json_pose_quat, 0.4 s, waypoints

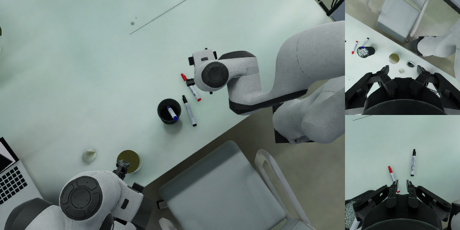R 319 -182 102, 20 -14 -97, -36 -93 6, 26. L 160 250 335, -1 2 -100, -50 87 2, 85. Camera 131 90 1159, 13 -10 -99, -56 -83 1
{"right": {"position": [0.319, -0.182, 0.102], "rotation": [0.051, 0.976, -0.179, 0.111], "gripper": 0.026}, "left": {"position": [0.160, 0.250, 0.335], "rotation": [0.004, 0.259, -0.966, -0.010], "gripper": 0.085}}

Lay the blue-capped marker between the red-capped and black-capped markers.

{"right": {"position": [0.285, -0.063, 0.157], "rotation": [-0.008, 0.986, -0.104, -0.130]}}
